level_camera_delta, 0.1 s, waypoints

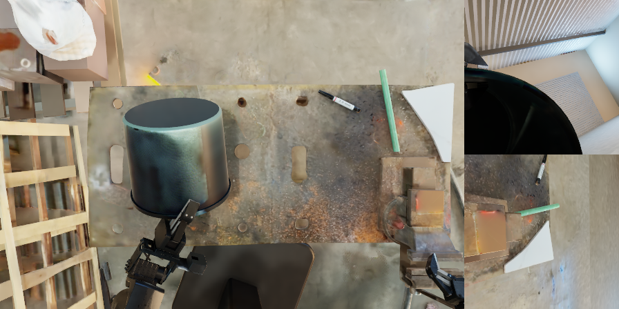R 571 863 -242, 7 57 82, 100 -2 -7, 107. L -83 812 -114, 54 -22 81, -25 88 41, 12. Camera 1100, 2 100 0, 100 -2 0

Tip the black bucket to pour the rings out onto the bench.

R500500500500500500500 L576497466471519495488
